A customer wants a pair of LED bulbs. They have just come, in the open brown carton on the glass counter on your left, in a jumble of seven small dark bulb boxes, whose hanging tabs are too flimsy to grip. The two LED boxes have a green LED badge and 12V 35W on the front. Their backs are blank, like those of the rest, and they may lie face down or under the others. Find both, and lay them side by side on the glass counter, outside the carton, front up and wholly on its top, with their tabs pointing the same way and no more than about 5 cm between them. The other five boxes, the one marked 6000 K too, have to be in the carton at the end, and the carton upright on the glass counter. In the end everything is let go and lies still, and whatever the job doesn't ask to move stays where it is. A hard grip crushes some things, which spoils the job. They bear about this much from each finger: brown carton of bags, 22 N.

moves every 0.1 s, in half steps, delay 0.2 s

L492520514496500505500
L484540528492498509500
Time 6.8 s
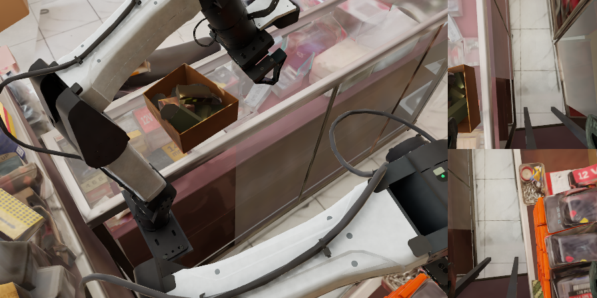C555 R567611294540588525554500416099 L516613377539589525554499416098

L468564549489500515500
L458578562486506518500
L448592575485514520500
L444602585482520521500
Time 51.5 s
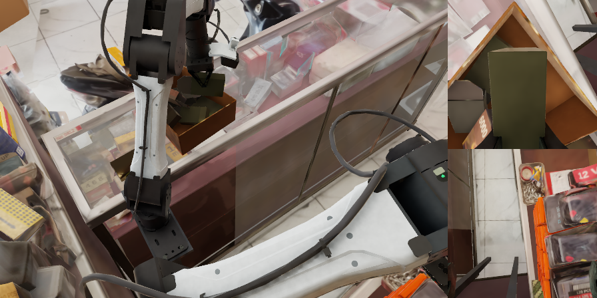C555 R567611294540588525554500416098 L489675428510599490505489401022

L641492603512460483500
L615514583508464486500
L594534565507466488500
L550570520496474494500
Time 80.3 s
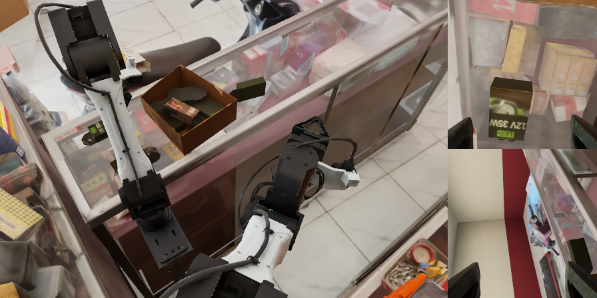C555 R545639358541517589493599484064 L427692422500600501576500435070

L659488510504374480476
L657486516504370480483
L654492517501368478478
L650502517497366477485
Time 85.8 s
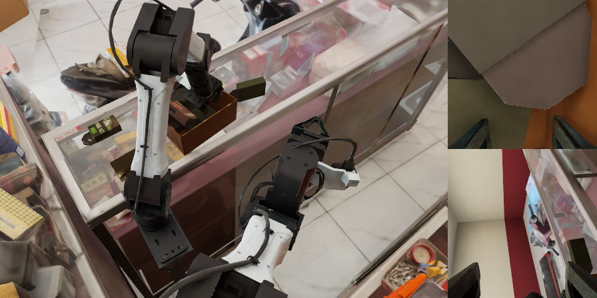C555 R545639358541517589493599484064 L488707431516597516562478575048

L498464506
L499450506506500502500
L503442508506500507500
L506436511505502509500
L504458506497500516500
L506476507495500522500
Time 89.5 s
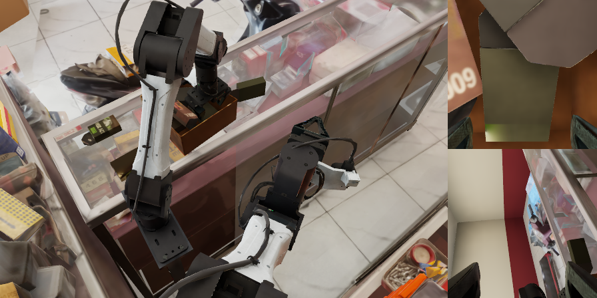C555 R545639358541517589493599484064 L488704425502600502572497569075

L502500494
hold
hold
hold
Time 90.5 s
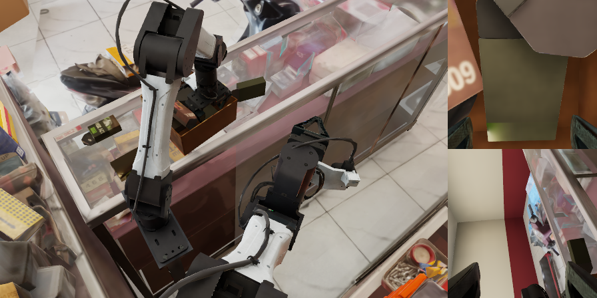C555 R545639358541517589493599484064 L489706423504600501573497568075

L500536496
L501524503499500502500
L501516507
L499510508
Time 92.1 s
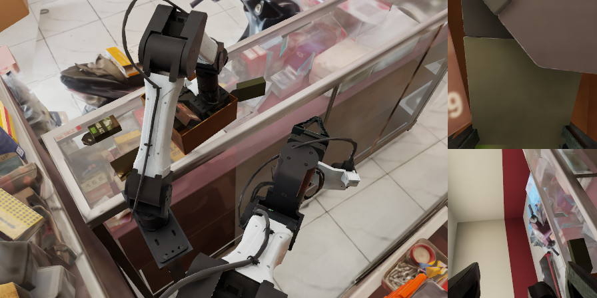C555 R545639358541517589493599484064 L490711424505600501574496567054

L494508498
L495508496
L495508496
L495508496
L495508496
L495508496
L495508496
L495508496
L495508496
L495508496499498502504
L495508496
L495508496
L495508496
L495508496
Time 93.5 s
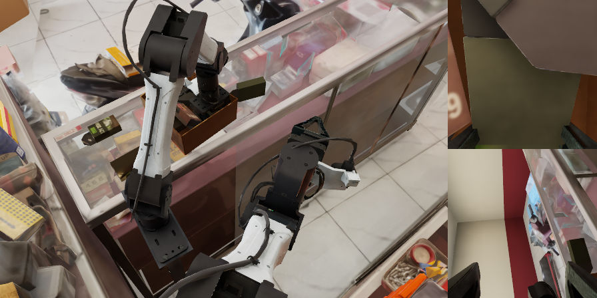C555 R545639358541517589493599484064 L490711424505600501574496567054

L491498505499496497500
L487488516499496493500
L489482515493496482500
L485476513488494473500
L490466509482496462500
L496460505479498454500
L506456507478500449500
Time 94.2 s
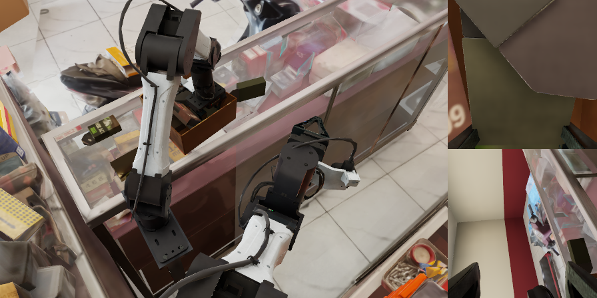C555 R545639358541517589493599484064 L488710426512599496571494570054

L512454507478502449500
L518454508476504450500
L522452510474506449500
L525448509474508454500
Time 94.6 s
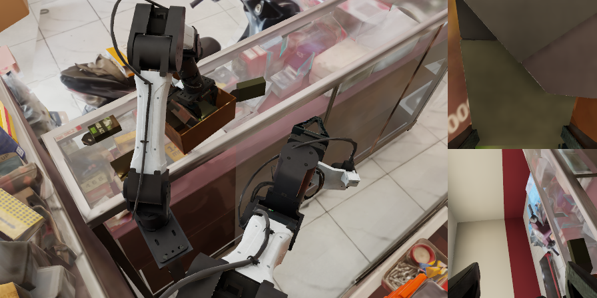C555 R545639358541517589493599484064 L486706425534591478568492573054

L525444507475508457500
L533428499482508466500
L537416494488508473500
L539394480496508485500
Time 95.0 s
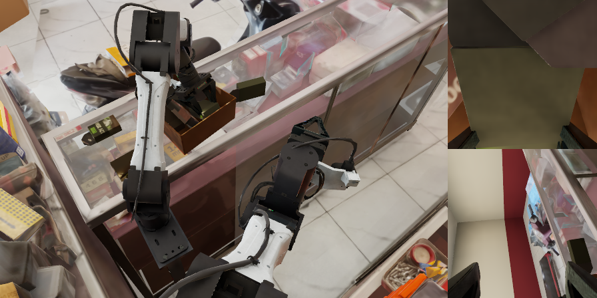C555 R545639358541517589493599484064 L488701422548577458570496572054

L538382468503506493500
L534380467516508503500
L530370472528510510500
L515386485540512518500
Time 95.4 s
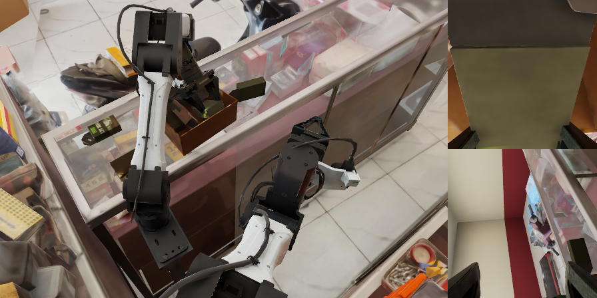C555 R545639358541517589493599484064 L491693418549573451572498569054

L499410487543512525500
L487426485544514530500
L482430486542516534500
L481430488544518534500
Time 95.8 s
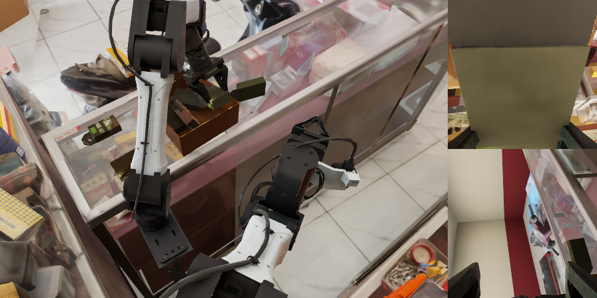C555 R545639358541517589493599484064 L495680416539584463578491562054

L481432489544518534500
L476444496538514532500
L471454502531510529500
L473468501519504521500
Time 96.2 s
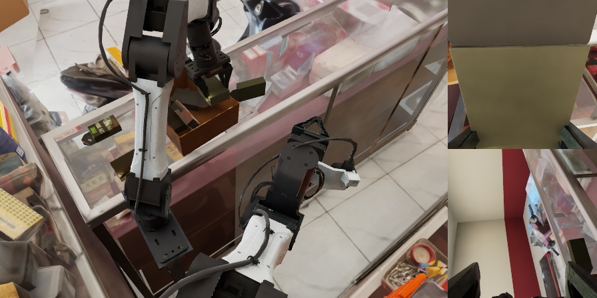C555 R545639358541517589493599484064 L494673415522595478586492551054

L478474499511500514500
L486472496509498508500
L491472496509498504500
L495472496508498501500
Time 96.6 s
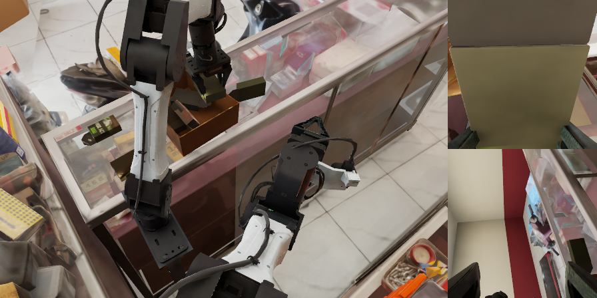C555 R545639358541517589493599484064 L491673416512598484588497548054

L496470494508498501500
L496470494508498501500
L496470494508498501500
L498472495508500501500
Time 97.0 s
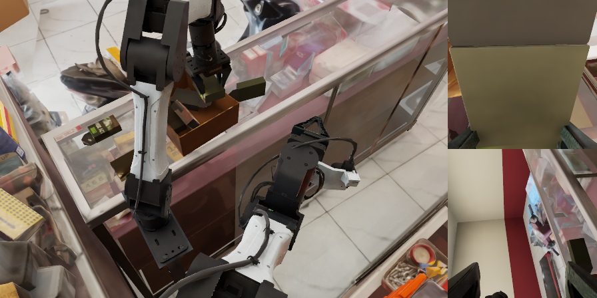C555 R545639358541517589493599484064 L491673416511598484588498548053

L499476497506500501500
L499488497
hold
hold
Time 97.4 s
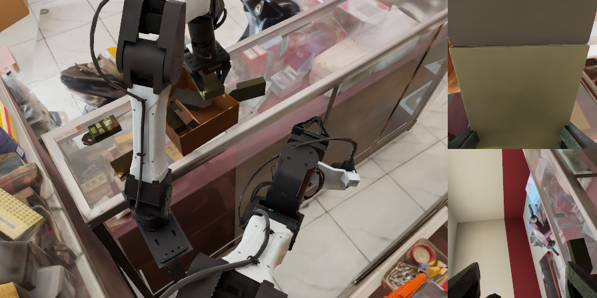C555 R545639358541517589493599484064 L491669416511599489588496548053

hold
R478524510495494502500 L507494505500510500500
R457548518491488505500 L512488512502520501500
R422568538492478508500 L521472522507540503500
R392578553494470508500 L528460536513558506500
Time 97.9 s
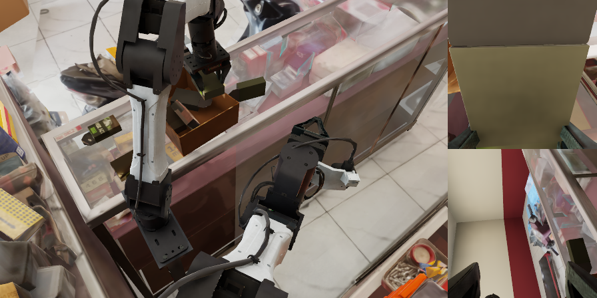C555 R544642360540519590493598483064 L491668415510599487589497546053

R369584570498464510500 L520466530510566507500
R363578580502464510500 L506482520504566511500
R363578580505464509500 L497496512500548509500
R366570581509466508500 L496506514500530504500
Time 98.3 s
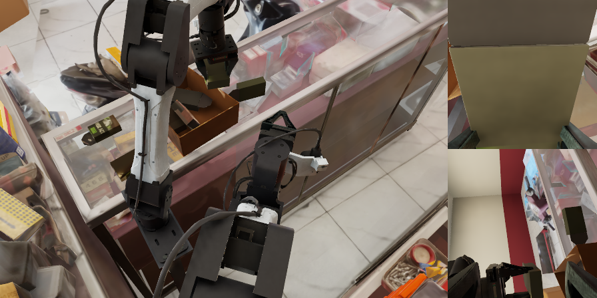C555 R527650371523517596494598483064 L495661417505599491597497524053

R375556587517470507500 L499508513499516502500
R378552589519470506500 L499508513499510502500
R403532597519478506500 L502508512497508501500
R426512605517484505500 L502508512497506501500
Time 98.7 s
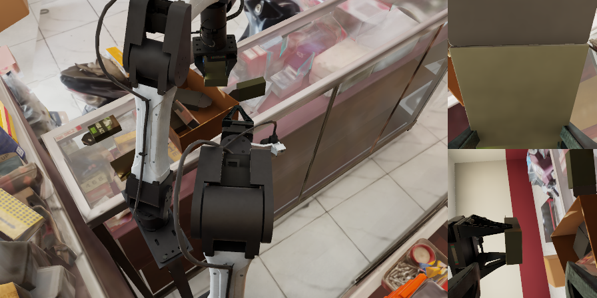C555 R506661386503510599495599490064 L494660417502600492599499510053

R458488606515492505500 L502508512
R479482602511496505500 L502508512
R492496584503498503500 L499506506
R496506568 L500502504
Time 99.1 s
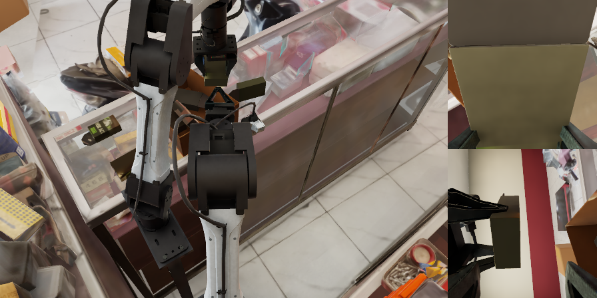C555 R496662407495500600494600500064 L494661418501600491600500508053

R496512544497500503500
R494512530
R494504515
R495498507
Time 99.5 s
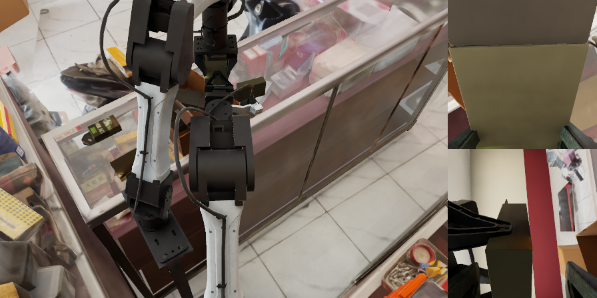C555 R496662415495500600494600500064 L495661418501600491600500507053

R495500502499500502460
R495498502499498502460
R495498502501498503470
R494506499497498501485 L501496498
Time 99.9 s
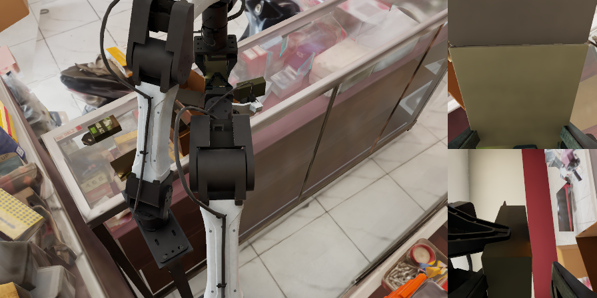C555 R496661417495499600494600500027 L494662419500600490600500507053

R494506499497498501486 L501496498
R494506499497498501486 L501496498
R494506498 L501496498
R496506498 L501496498
R498506499 L501496498
R498506499 L501496498
R498504499 L501496498
R498504499
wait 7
L500498500501500498540
L501498498501500498540
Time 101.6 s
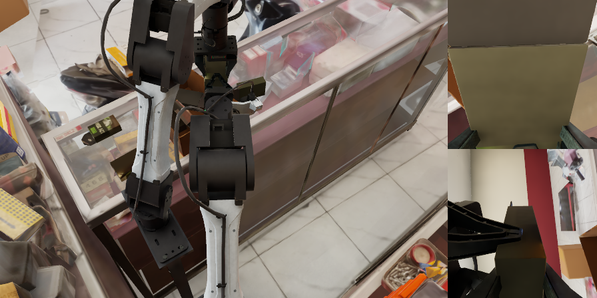C555 R495661417495499600493600500027 L494662419500600490600501507053

R501492498 L501498498501500498520
R503488499506502501490 L501506498
R503488499506502501490 L501512498
R503494499 L501512498
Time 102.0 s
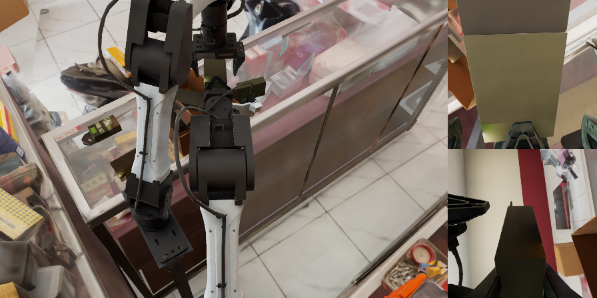C555 R495663417494503600493600497027 L494659419501600493600500507092

R503498499502502479490 L501514498
R503502499502502460490 L500514500
R503502499504502421490 L499514502499500502500
R503502499506502391490 L499516502
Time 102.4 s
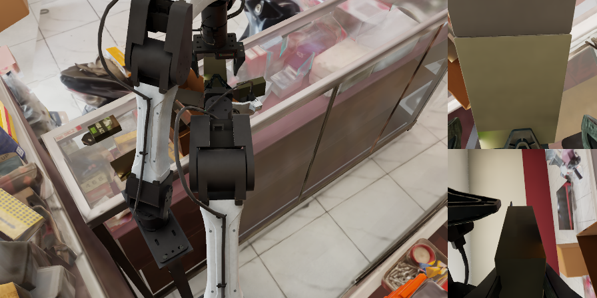C555 R495662417494501600496600499027 L494660418501600492600499507092

R503502499506502370490 L498516504
R503502499507502359490 L497512507
R503502499507502353490 L496512509503502503500
R501502498506502350490 L496514509
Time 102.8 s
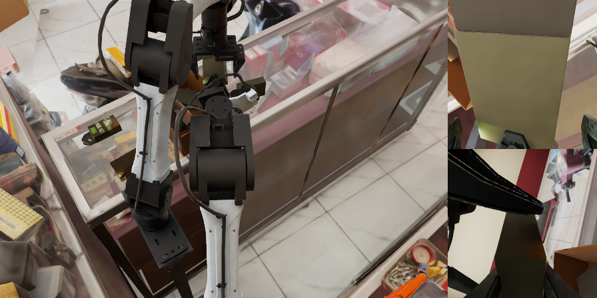C555 R495662417493501600543590502027 L494661418501600491600500507092

R503502499506502350490 L495516511503502503500
R503502499506502350490 L495514511505502504500
R503502499506502350490 L496514514506502502500
R503502499506502350490 L494512515506502502500
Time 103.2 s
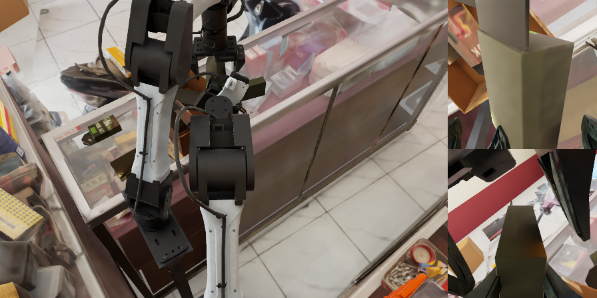C555 R495662417493502600591541505027 L495662419501600493600499507092

R501502498506502350490 L495506515507504503500
R503502499506502350490 L493504517507504505500
R503502499506502350490 L493502517507502505500
R503502499506502350490 L493502517507502505500
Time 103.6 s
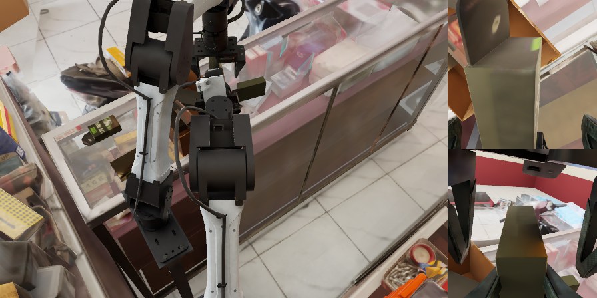C555 R495661417493503600595471507027 L495663420502600495600498506092

R503502499508502351490 L493500517507502505500
R503502499508502351490 L492498514507502505500
R503502499506502372490 L492498514507502505500
R501504498503502392490 L492498514505502504500
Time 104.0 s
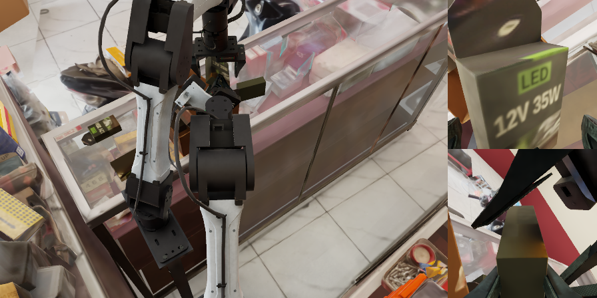C555 R495661417495503600545411505027 L495663421502600496600498505092

R503504499502502429490 L493498512504500506500
R503504499501502457490 L492498514504500506500
R503504499501502478490 L493498512505500504500
R503504499498502488490 L495498511
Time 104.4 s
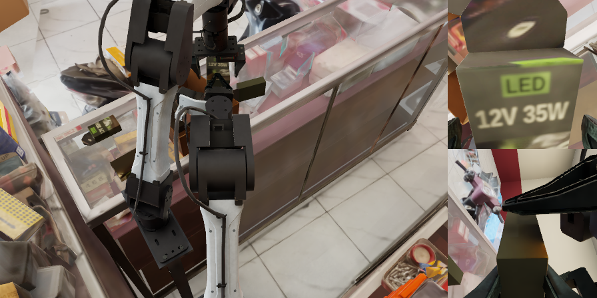C555 R494661417495503600504400503027 L495663421501600497600499505092

R503504499499502493490 L498498510
R503502499 L499498508
L501498507
L500500504
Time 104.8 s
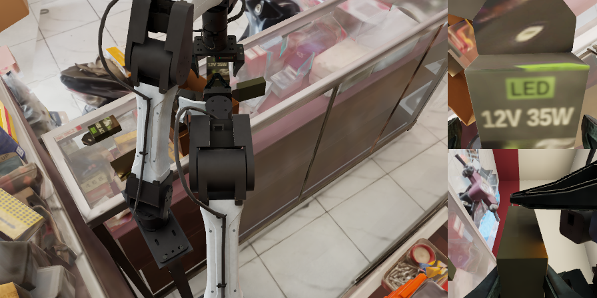C555 R494661417495503600500400503027 L494663422500600498600500504092

hold
L500504500
L500504500
hold
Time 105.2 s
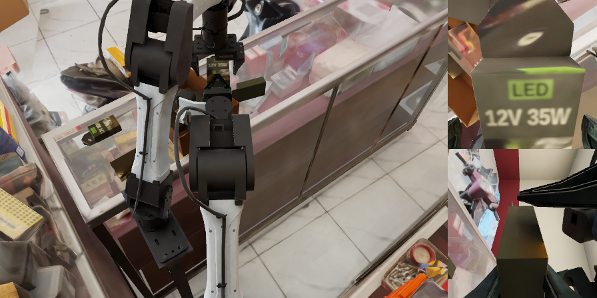C555 R495661417496503600499400503027 L494662422500600499600500504092

hold
hold
hold
hold
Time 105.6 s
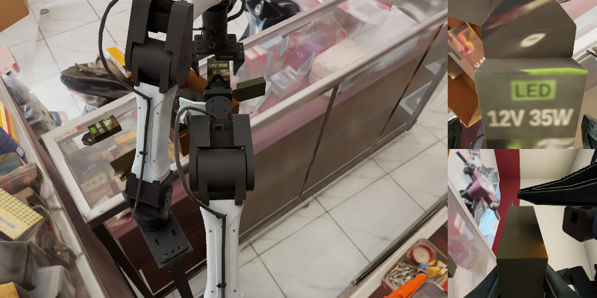C555 R495662417496504600499400504027 L494663423500600499600500504092

L508514497497500501480
L518528495495502502480
L513520495497500501466
L506504496500498500475
R502498501502500501519 L502494494500498500489
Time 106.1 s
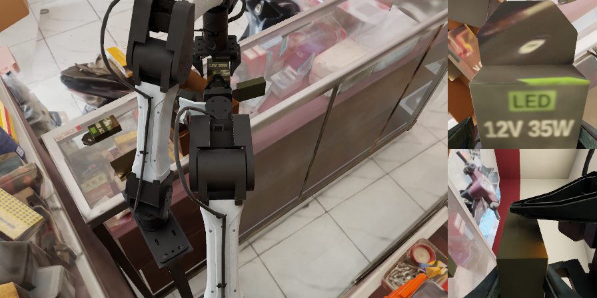C555 R495662417496504600499400504027 L495665423500600498600500504066

R502498501502500501519 L501494494
R502498501502500501513 L503494493
L505494493
L505496493500500500506
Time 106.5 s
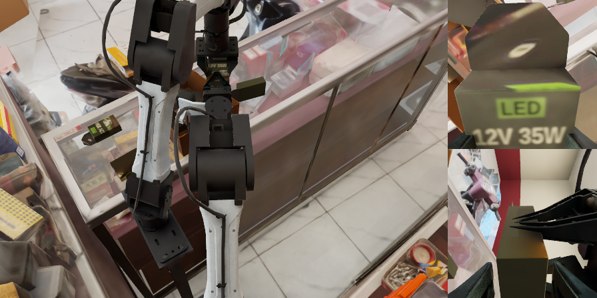C555 R494662416496504600499400504044 L495665424500600498600500504052

L505494493
R501498478500500500520 L503496493
R502498455497500501520 L501496494
R504502415496500500509 L484492491502490501500
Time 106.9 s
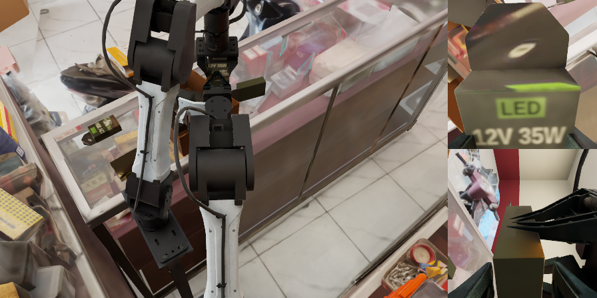C555 R494662416496503600499400503050 L495665424500600498600500504052

R508484390500500500500 L469490486502480501500
R528466375499506502500 L441490474502460501500
R548462370497510501500 L416486472502442501500
R583440385497520503500 L392486468502420501500
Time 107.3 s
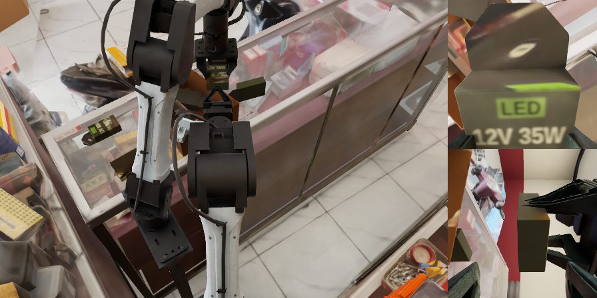C555 R495664401496507600499400507064 L494666422500600497600500509052

R607428400497528503500 L383490464502406501500
R621418413497534503500 L382494462501398503500
R625418417497536503500 L384494460501396503500
R627426418497538503500 L390508461501398503500
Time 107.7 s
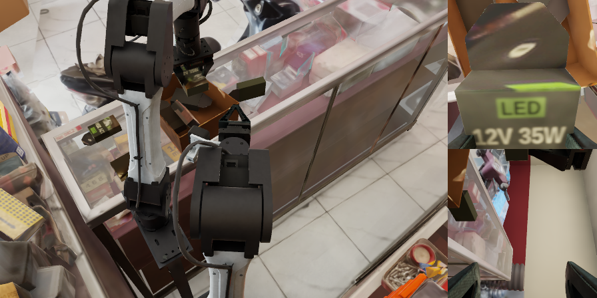C555 R511654379509512599501401512064 L473665416501600496584502554052

R625432417497538503500 L394522458500400504500
R620430424499538502500 L403556453494404504500
R617422431503536499500 L409580449489408504500
R588448449500526500500 L415600450488414503500
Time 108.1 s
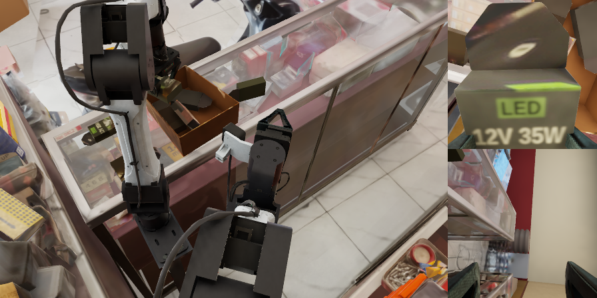C555 R530644367529516594504401515064 L457667411501600496551503586052

R562470468497518501500 L418610449488418503500
R528484490497506501500 L420618448486420503500
R510488502 L421618446486420503500
R503480508 L419614450488420503500
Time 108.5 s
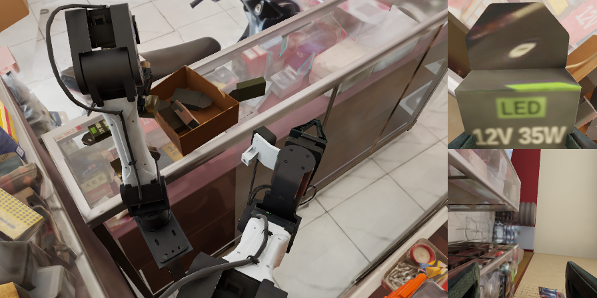C555 R544641358543521588509402519064 L442682406502600496507504600052

R503480508 L422612449488420503500
R503480508 L432604451488428503500
R502480510 L445598456490438502500
R503480508 L463578469492454503500
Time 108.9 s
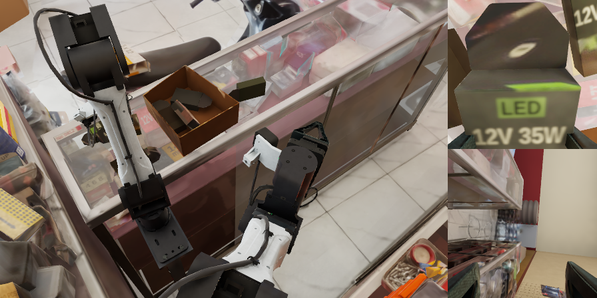C555 R545641357543522587509402520064 L427700401502600495465505594052

R503480508 L478564475493468501500
R503482508 L496542485496482500500
R504486506 L501528492497492501500
R501494503 L503516493
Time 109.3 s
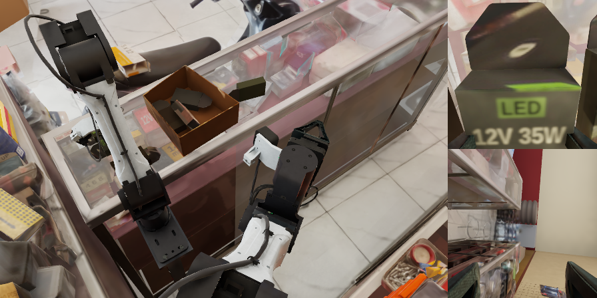C555 R545640358543521588509402519064 L420711400501600495445505583052

L504512491497498501500
L503512488496500500520
L504512486496500500520
L505512485496500500511
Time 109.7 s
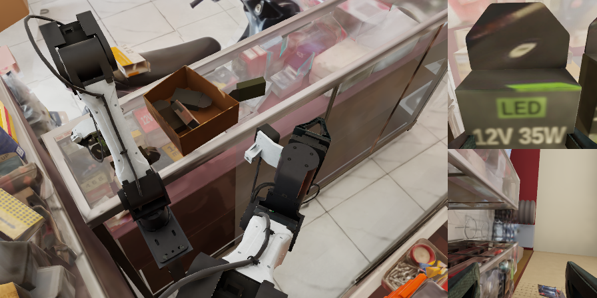C555 R545639358543520588508402518064 L420712401500600497442503582057

L505512485
L505512485
L505512483494500499500
L505510485
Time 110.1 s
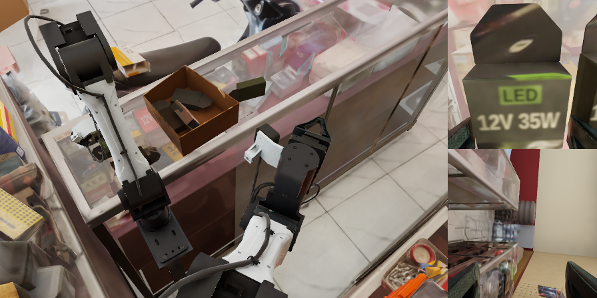C555 R545639358543520588508402518064 L420712401500600497442502581072

L503510488
L504508491
L502506494
hold
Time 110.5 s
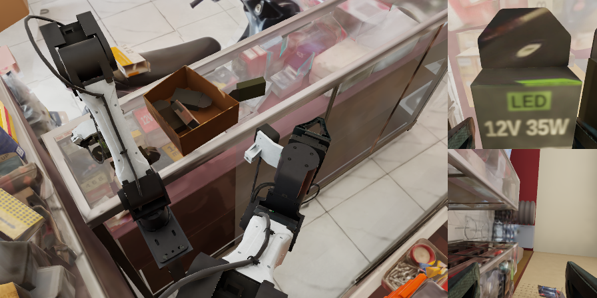C555 R545639358543520588508402518064 L420713399500600495442504581072

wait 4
L494474513504500502500
L487450525509500504500
L501424513509502504500
L512396503509502504500
L540398474510502502500
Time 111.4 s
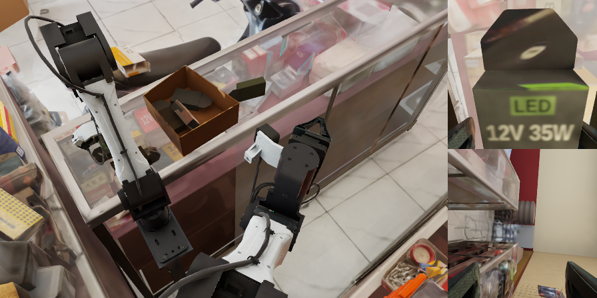C555 R545639358543520588508402518064 L421712397501600493442507581072

L569420441509502500500
L581466424504500495506
L579498430504498495506
L550520465506494496500
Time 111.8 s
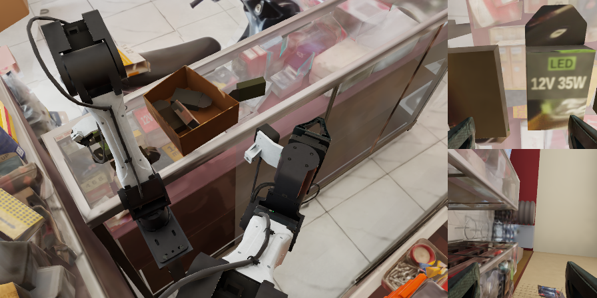C555 R545639358543520588508402518064 L430699388500600494444505582075

L523524497509494495500
L504508517511494496500
L503500512506494496500
L505496509504496495500
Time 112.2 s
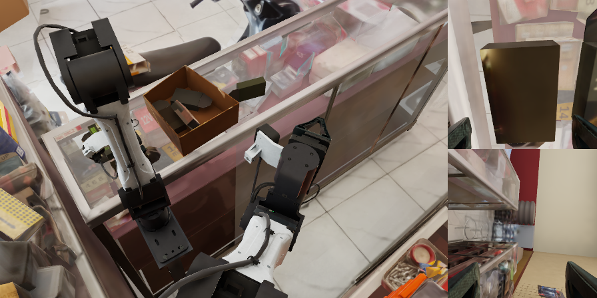C555 R545639358543520588508402518064 L434703383500600494442505582077

L507496509504498495500
L507496509504498495500
L507496509504498495500
L507496509504498495500
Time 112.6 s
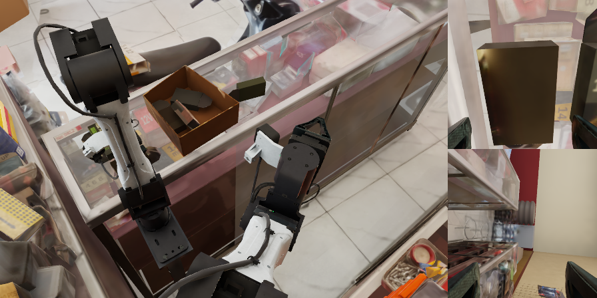C555 R545639358543520588508402518064 L434703383500600494441504581077

L507496509504500495500
L504496511504500495500
L500496509
L500496509
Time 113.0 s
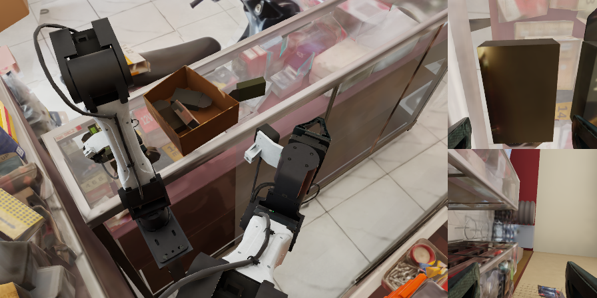C555 R545639358543520588508402518064 L435703383501600495441505581077

L499496508
L497496507
L495496507
L495496507
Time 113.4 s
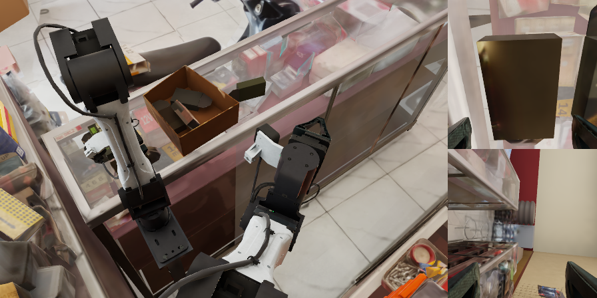C555 R545639358543520588508402518064 L436703383503600496441505581077

L496498505
L497498503
hold
hold
